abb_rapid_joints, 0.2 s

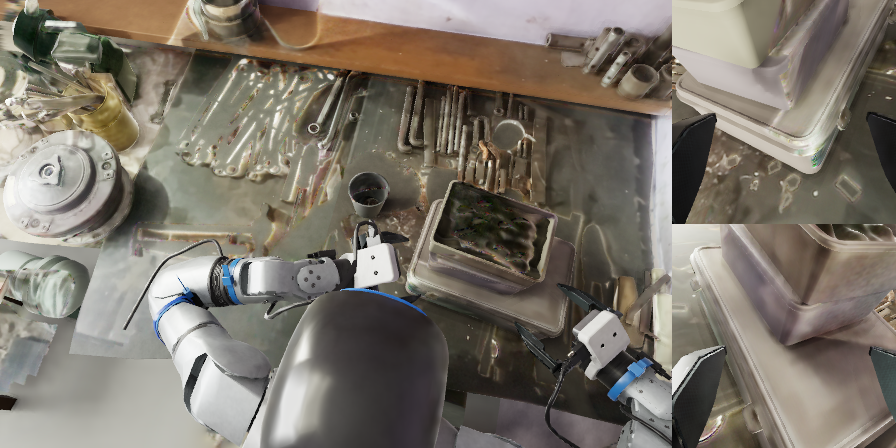R joints 13 -51 -27 -12 35 5 66, 237 -220 119, 60 73 -34, 80 -55 23, 81. L joints -41 58 -38 -49 -61 45 12, 242 -22 116, 50 -79 -36, -87 -45 -22, 81. Camera -10 17 740, 42 12 -90, 29 -96 0
T_ROB_R: MoveAbsJ [13.3,-51.1,-27.2,-12.4,35.4,4.6,66.4], vmax, fine, tool0;
T_ROB_R: g_MoveTo 80.7;
T_ROB_L: MoveAbsJ [-41.1,57.6,-37.9,-48.9,-60.7,45.0,11.5], vmax, fine, tool0;
T_ROB_L: g_MoveTo 81.3;

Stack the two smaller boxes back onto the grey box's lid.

T_ROB_R: MoveAbsJ [14.0,-51.6,-27.9,-12.2,35.9,4.8,66.6], vmax, fine, tool0;
T_ROB_R: g_MoveTo 81.3;
T_ROB_L: MoveAbsJ [-41.5,57.6,-37.7,-48.7,-59.9,44.5,11.2], vmax, fine, tool0;
T_ROB_L: g_MoveTo 81.8;
